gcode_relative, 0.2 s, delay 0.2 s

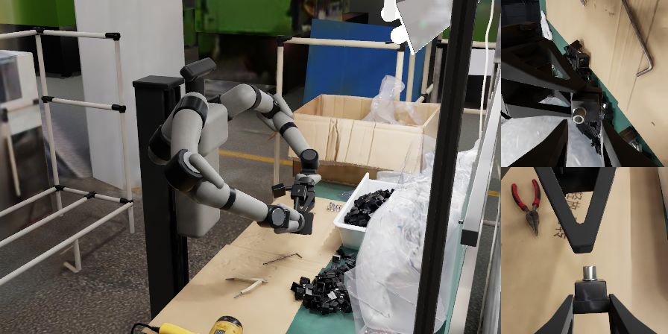R 375 -3 103, -6 88 -48, 100 8 1, 23. L 365 51 116, 13 -90 -42, -3 42 -91, 22. Base. Camera 767 -1520 860, -32 88 -34, 94 34 0

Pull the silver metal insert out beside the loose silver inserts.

T1 G91 G1 X0.0 Y0.0 Z0.0 A0.0 B0.0 C0.0 S0.0
T2 G91 G1 X5.8 Y-0.1 Z-3.1 A0.7 B-0.4 C0.6 S21.4
